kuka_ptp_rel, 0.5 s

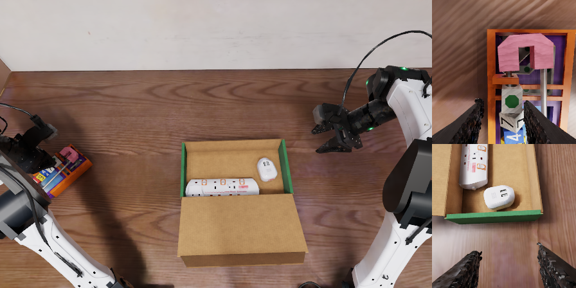R joints -11 119 103 -85 -39 -107, 374 -220 152, -2 64 -77, 100 2 -1, 50. L joints 42 134 115 -69 20 82, 371 530 60, 24 -21 -95, -63 -78 1, 36. Camera -13 41 818, 50 1 -87, 0 -100 -1

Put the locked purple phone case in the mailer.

L: PTP_REL {A1 -0.59, A2 -0.26, A3 -1.97, A4 2.52, A5 0.19, A6 -0.51}
L: GRIP(35.5)
